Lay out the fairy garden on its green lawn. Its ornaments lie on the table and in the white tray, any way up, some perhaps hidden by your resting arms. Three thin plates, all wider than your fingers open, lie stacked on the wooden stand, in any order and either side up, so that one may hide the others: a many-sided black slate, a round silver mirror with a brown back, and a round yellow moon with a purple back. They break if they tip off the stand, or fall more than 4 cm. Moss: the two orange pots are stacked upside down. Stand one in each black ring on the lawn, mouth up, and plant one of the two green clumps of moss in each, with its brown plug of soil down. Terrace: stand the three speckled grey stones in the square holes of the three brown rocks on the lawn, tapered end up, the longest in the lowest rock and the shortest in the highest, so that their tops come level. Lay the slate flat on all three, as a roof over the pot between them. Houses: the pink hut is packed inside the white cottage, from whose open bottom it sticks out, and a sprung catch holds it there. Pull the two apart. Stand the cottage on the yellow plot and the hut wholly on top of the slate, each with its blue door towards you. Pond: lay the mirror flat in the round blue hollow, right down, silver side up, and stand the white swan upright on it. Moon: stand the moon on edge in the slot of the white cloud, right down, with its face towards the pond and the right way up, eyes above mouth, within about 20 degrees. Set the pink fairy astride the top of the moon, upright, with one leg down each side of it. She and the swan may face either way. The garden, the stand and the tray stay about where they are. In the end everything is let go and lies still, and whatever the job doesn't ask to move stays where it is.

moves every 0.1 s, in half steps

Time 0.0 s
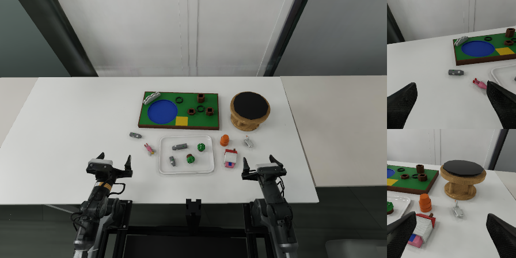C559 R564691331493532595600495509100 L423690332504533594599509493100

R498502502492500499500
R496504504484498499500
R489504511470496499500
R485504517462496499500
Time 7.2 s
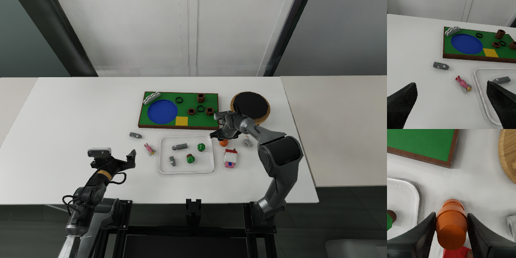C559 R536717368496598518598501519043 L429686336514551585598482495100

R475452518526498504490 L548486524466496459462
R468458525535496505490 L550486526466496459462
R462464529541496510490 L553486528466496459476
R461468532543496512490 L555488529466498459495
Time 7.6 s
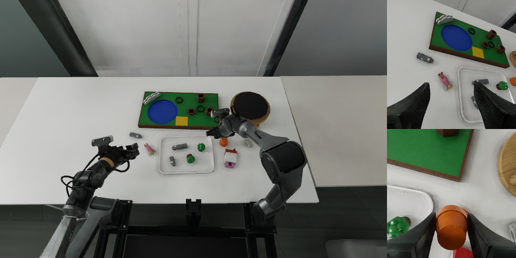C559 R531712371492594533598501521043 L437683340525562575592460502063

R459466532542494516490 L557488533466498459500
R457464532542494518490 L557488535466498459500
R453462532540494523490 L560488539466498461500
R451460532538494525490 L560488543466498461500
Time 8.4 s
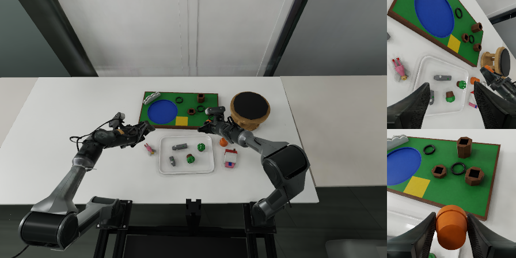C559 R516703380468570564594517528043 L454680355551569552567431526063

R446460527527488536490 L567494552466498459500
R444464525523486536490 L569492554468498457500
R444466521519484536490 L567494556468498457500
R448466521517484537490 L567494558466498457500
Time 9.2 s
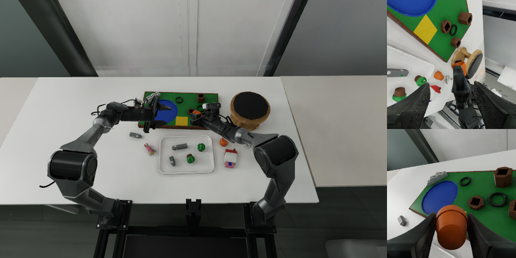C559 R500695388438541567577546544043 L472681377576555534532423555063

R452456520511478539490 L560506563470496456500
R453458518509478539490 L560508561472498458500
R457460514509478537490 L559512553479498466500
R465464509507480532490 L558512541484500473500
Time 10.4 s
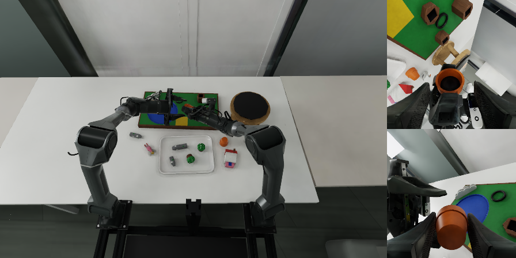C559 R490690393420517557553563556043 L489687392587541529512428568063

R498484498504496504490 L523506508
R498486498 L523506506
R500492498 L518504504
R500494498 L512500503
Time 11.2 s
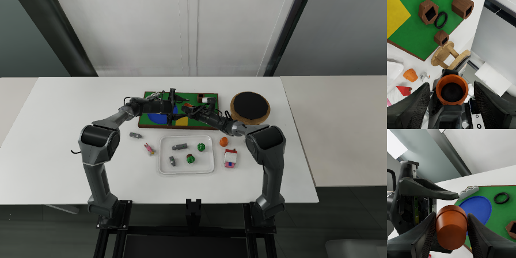C559 R490688393418515556552563558043 L491688393587541529511428568063

L506498499
L504498500
hold
hold
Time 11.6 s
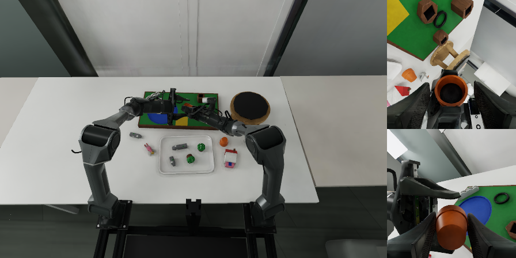C559 R490688393418515556551563558043 L492688393587540529510428569063

hold
hold
L502500498500502498467
L502500498500502498467
L500500498500500500480
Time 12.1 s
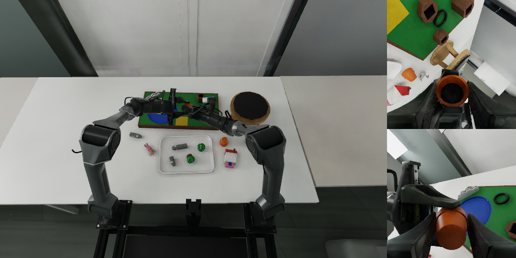C559 R490688393418515556552563558043 L492688393587540528510428569043

L500500498500500500487
L500500500500500500487
L500500498500500500487
R500500498500500500514
R500500498500500500514
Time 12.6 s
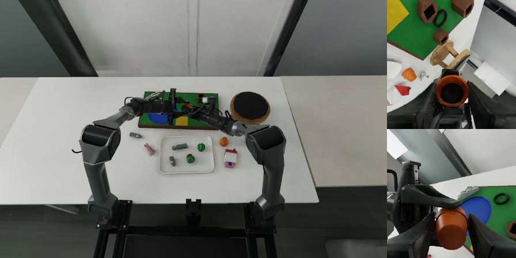C559 R490688393418515556551563558050 L492688393587540528510428569043

R509498491500500500510
R517500486
R536500473
R551504463498502496500
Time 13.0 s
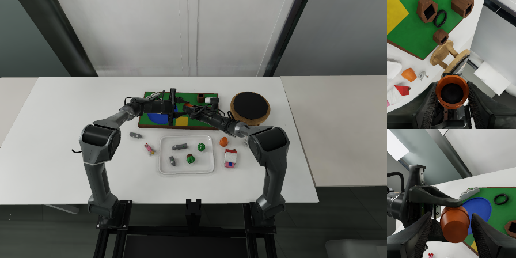C559 R493686390419514556551563558055 L492688393587540528510428569043

R552506455499504490510 L500502502504502502490
R548510452501506484510 L502502504510504505490
R538514455502510478505 L507506509521510510490
R534522457502512472500 L509510515529512514490
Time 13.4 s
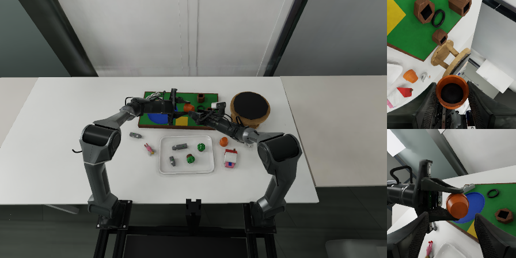C559 R500685383421519559557558558065 L493689393587540528514424564043

R533528463501516468500 L510514521536516517490
R531528465499518466500 L510518523540516521490
R533530467495520464500 L508520525542518522490
R536530471493522464500 L508520525544518522490
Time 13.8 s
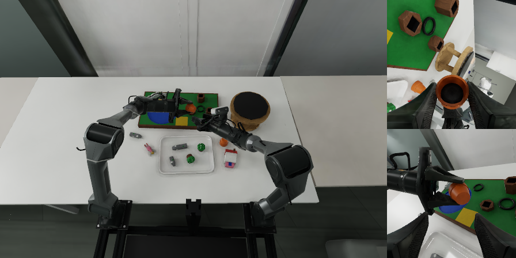C559 R505686377431531566571546553065 L495690395587542527527415545043

R538532475489522467500 L508518525544518522490
R540534476487522467500 L510518525544518522490
R542534478483520467500 L510518525544516522490
R544536478481520468500 L510518525544516522490
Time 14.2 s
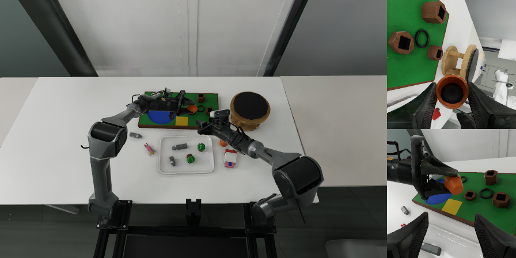C559 R511689374445545571584534543065 L498693398585544528540410520043

R544536480477518470500 L508518527544516522490
R543534482475518470500 L508518527544518522490
R539530487473516472500 L508518527544518522490
R537528489474516474500 L508518527544518522490
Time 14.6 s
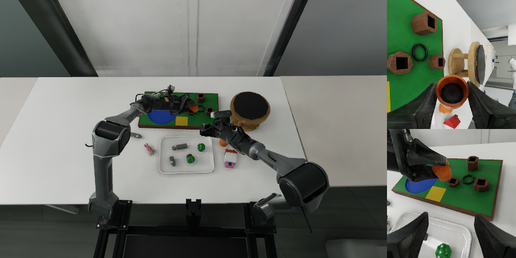C559 R517692371460560569592525531065 L500695401584546529550413495043

R537530489472512474500 L508518527544516522490
R537532487470510475500 L508516527546516522490
R533532485468506477500 L508516527546516522490
R535536487466508477500 L510516527544518522490
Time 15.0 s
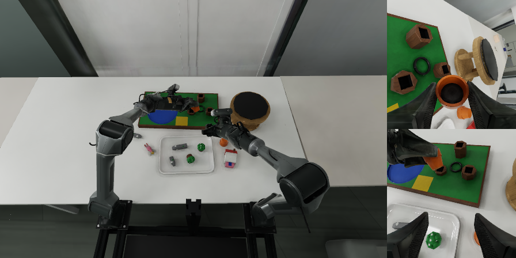C559 R522694370471572563595518524065 L502698403582548531556422472043

R535540489464506477500 L511514529544516522490
R533544489462504477500 L509514529544516522490
R533546489462500477500 L508516527544516522490
R531546487462498477500 L508516527544518522490
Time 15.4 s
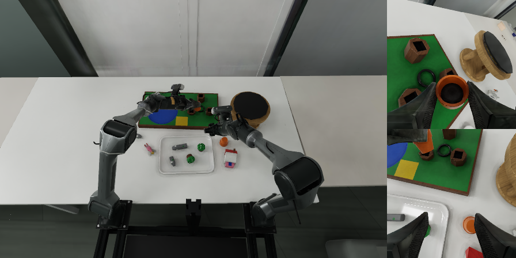C559 R527699370482586548598509520065 L504701406580549534559440447043

R531546487462494479500 L508516527544518522490
R529544487462492479500 L509514529546516522490
R527544486462490481500 L509514529546516522490
R525546486462488483500 L511514529544516520490
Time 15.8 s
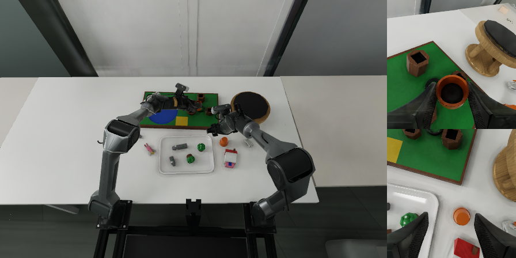C559 R531704370490594532597502523065 L506704409579550536557462428043

R525546484462486483500 L511512529544516518490
R523546484463484485500 L511510529544516518490
R521544484465482487500 L508510527540514519490
R519540484469482489500 L508510525533510515490
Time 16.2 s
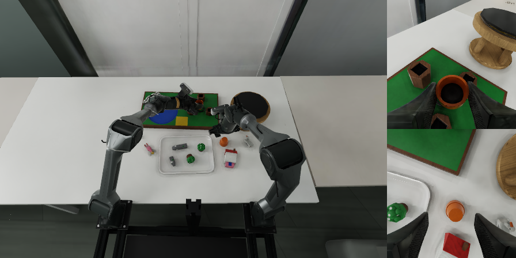C559 R535709369496599516595499532065 L508707411578549539551485416043

R515534483473486490500 L506508522527508512490
R511528483477488494500 L504510518517504509490
R509526485480490496500 L503512514511502507490
R509526485480490496500 L503512512508500505490
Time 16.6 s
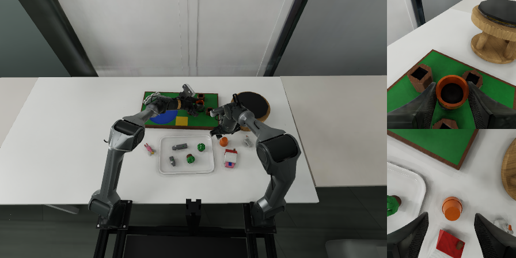C559 R536712369498600508592499539065 L509709413578549539548494413043

R509526485480490496500 L503514512508502505490
R509524485482492496500 L503514512506500503490
R507520483486494497500 L501508512
R503514486488498499500 L501500510
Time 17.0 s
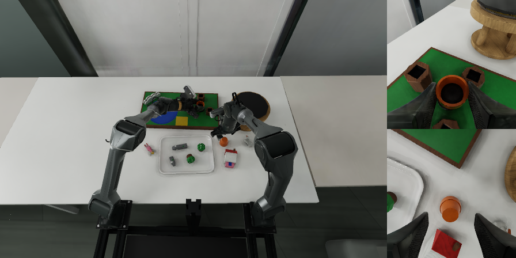C559 R537714369499600503590499544065 L510712413577550539546498411043

R503512488490500499500 L499496510
R503512488490500499500 L499494510
R503512486492502499500 L499496510
R501510488494502499500 L499496510
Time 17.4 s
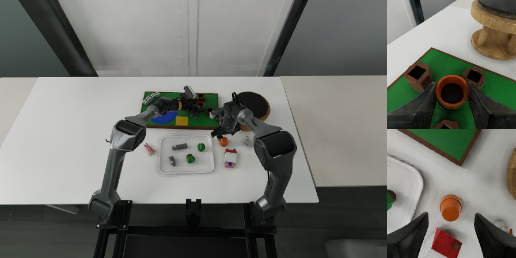C559 R537715368500600501590500544065 L510711413577550540547498412043

R499506492 L499496508
R499504494 L498498504
R499504494
hold
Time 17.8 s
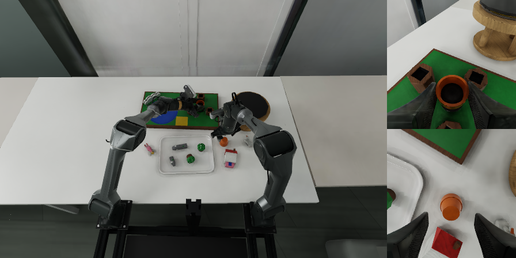C559 R537715368500600500590500544065 L510711414577550541548499412043

hold
hold
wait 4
L502504500
L504508500
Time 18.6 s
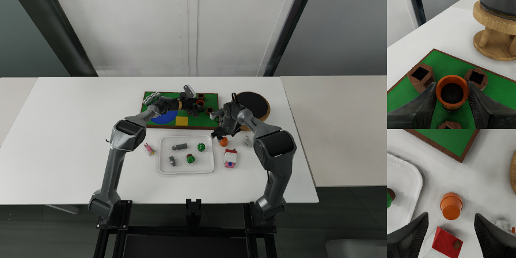C559 R537715367500600499590500543065 L510711414577550541548499412043

L504512500498502502490
L504514500
L504512500
L504514498
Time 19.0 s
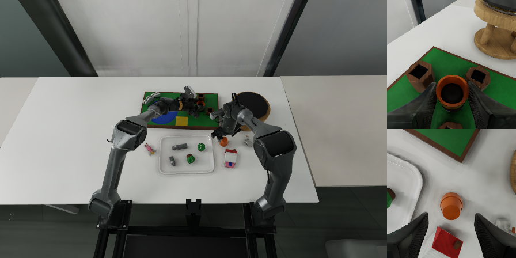C559 R537715367500600499590500543065 L510713414576550540548498412043

L504514498
L504514498
L504508500
L502504500
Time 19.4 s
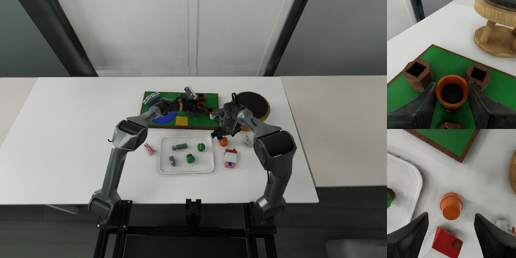C559 R537715367500600499590500543065 L510715414577550540547498412043

hold
L502504498
L502504498
L502504498
L502504498
L502504498
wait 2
R500524500 L500502498498500500514
R498550500500498500500 L500502498498500500514
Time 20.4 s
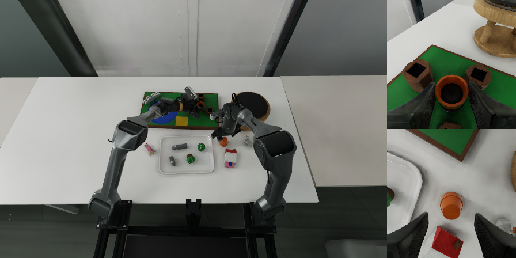C559 R538717367500600499590500543065 L510715414577550540547498412050

R498564500 L500502498498500500510
R496568502 L496498498
R496544504 L496496500
R497528506 L486490495
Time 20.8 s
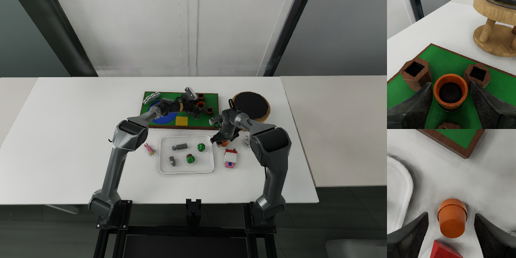C559 R537726366501600498590500544065 L511716414577551539547498412055

R496516504 L477482490
R498512504 L481482490
R498508502 L479476492
R498506502 L479474492
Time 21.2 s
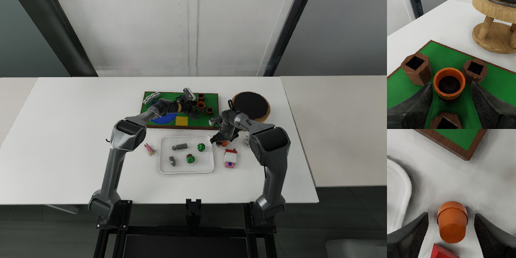C559 R537727366501600499590500544065 L508715412576552539547497412055

R498506502 L479474492
R498506502 L479474492
R500504500 L481474494
L481476494
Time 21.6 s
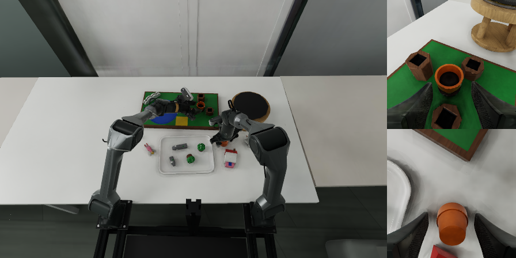C559 R537728367501600499590500544065 L506714411576552539547497412055

L483476493
L486478495
L492482497
L494482499
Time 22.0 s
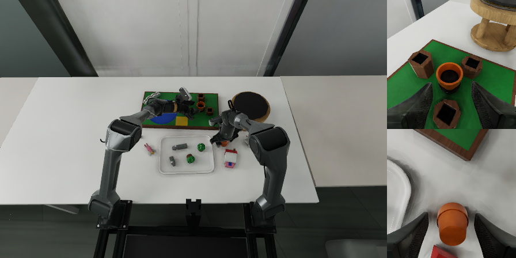C559 R537728366500600499590500544065 L504712410576552539547497412055

L496484498
L496486500
L496484500
L496488500
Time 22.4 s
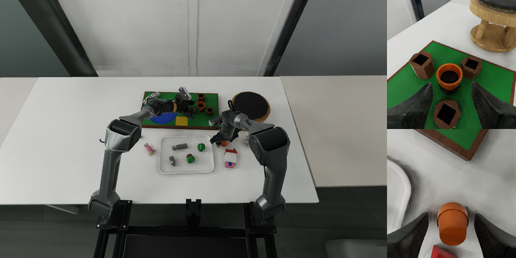C559 R537728366500600499590500544065 L503711410576551539547497412055

L498492500
hold
hold
hold
hold
